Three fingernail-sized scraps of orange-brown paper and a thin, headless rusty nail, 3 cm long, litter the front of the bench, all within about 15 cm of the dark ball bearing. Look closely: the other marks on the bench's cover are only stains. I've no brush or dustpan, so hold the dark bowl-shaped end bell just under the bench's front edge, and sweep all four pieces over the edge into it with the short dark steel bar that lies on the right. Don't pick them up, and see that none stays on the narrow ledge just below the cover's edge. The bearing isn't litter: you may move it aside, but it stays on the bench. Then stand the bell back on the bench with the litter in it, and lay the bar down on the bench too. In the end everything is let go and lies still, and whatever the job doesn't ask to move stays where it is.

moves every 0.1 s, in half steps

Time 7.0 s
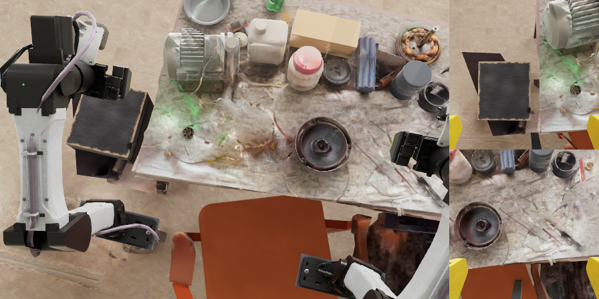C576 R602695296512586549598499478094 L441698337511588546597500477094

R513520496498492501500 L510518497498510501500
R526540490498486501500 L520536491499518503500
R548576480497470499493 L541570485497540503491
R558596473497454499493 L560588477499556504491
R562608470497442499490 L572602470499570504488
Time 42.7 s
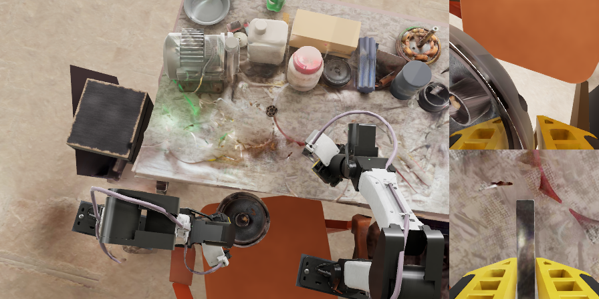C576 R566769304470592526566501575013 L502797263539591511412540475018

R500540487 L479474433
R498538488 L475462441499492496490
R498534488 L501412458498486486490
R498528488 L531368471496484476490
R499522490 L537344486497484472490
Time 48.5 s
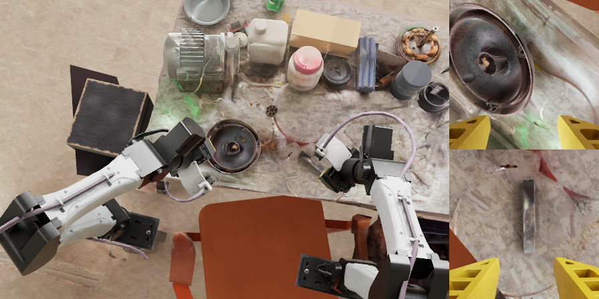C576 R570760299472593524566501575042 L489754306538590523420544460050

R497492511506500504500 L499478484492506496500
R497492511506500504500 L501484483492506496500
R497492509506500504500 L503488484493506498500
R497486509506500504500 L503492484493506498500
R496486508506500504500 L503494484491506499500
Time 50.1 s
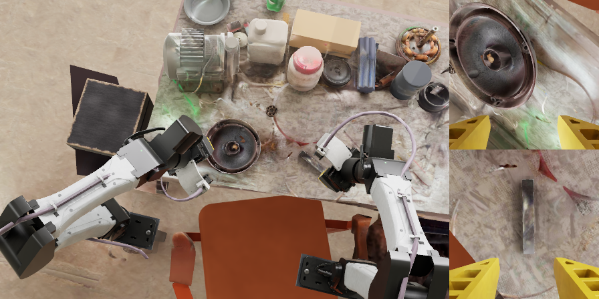C576 R570760299471593524566502575042 L488752306539589523420545460050

R496488508505500503500 L503500484491506499500
R498488507 L505500484491506499500
R498488507 L503500484491506499500
R498488507 L503500484491506499500
R498488507 L503500484491506499500
R498488507 L505500484491504499500
R498488507 L505500484491504499500
R497490505 L504498486493504498500
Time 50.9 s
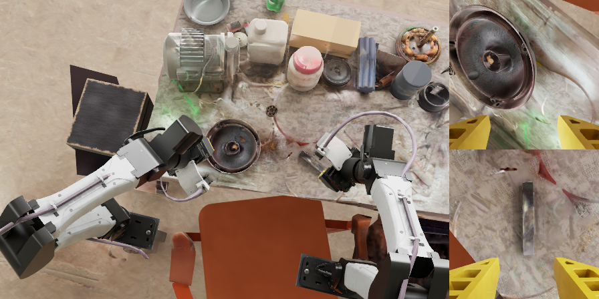C576 R570760299470592525566501575042 L488752306539589522420545460050

R499494504 L504498486493504498500
R499494504 L504498486493504498500
R499494504 L505500488493504498500
R499496504 L503498489494504500500
R499496504 L503498489494504500500
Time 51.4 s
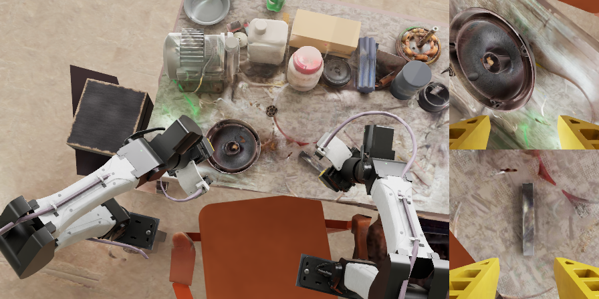C576 R570759299470592525566501575042 L488752306539589521420545460050

R499496504 L503498491
R499496504 L503500491
R499496504 L503500489
R499496504 L503502489496502499500
R501496504 L503500489496502499500
R501496504 L503502489496502499500
R501496504 L503502489496504499500
R501496504 L503502489496504499500
R501496504 L503502489496504499500
R501496504 L503502489494502500500
R501496504 L503502489496502499500
R501496502 L503502489
L503500489
L501502491
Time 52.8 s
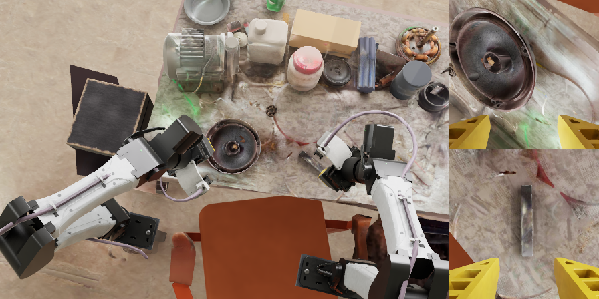C576 R570759300470592526566501575042 L488751306539589521420545461050

L501502491
L503502489
L503502489
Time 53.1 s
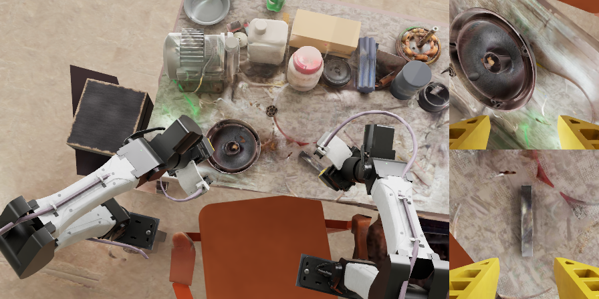C576 R570759300470592526566501575042 L488751306539589521420545461050

done
